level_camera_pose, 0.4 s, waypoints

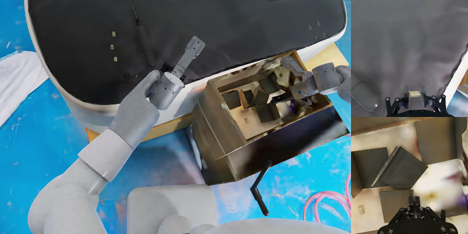R 553 753 377, -4 99 13, 97 1 24, 3. L 115 672 434, 21 68 71, 88 19 -44, 20. Camera 1486, 16 92 35, 99 -17 0
R638688344496599513597501524003 L529668358521568571588519456020

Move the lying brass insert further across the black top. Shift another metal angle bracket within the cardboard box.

R639692344496599513597500524020 L519668356530574560571525434000
